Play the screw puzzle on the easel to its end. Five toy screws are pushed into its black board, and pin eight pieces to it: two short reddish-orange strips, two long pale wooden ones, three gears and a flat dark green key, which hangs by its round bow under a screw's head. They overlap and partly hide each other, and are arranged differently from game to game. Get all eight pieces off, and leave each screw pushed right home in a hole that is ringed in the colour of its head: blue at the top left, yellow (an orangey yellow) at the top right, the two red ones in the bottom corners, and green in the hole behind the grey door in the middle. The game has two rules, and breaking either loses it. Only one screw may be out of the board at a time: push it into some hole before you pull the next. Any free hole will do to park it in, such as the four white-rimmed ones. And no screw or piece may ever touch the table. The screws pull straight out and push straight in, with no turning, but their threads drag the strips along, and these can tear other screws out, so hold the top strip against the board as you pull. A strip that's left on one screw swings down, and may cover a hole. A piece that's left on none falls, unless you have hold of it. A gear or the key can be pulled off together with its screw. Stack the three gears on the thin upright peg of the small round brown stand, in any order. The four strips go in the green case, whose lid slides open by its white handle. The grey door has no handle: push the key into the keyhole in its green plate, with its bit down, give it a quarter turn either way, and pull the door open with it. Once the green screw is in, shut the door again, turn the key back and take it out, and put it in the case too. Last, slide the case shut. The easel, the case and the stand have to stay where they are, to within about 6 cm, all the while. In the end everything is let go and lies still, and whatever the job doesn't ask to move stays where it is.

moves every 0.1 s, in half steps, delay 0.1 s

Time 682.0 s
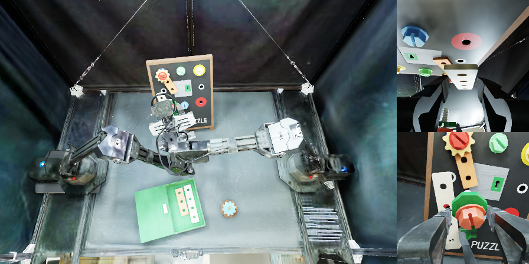C564 R475676360487531594596480520039 L470699362473466590404519479030

R507490484505494493490 L478482423483510507490
R507490484505496493490 L481482417482512505490
R506490483505494493490 L480482415481514504490
R506490483505494493490 L479482418480514505490
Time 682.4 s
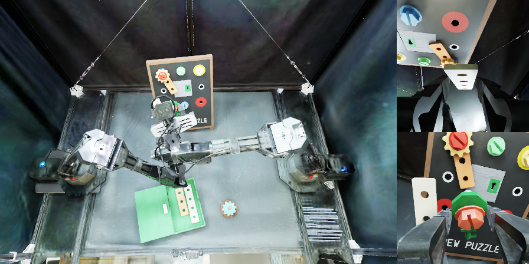C564 R477675359487530595595475521039 L467695350479474594403516482030

R506492485502496495490 L485490444486508503490
R508494482504494491490 L485490444486510503490
R512496480507492487490 L482490439483510503490
R516494475509490483490 L480484424479514500490
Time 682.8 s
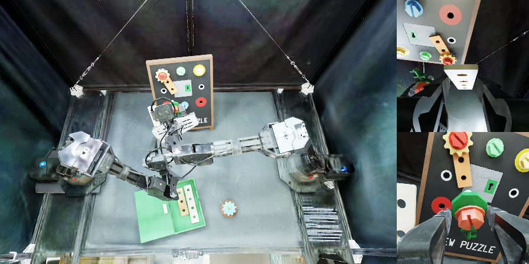C564 R478675358486529595593470523039 L463692339484484597402514486030

R511494478508492489490 L487492441487512501490
R513496474508490486490 L492494440485512502490
R517498472510488481490 L495498434480512502490
R522502469511488475490 L494494419477514499490
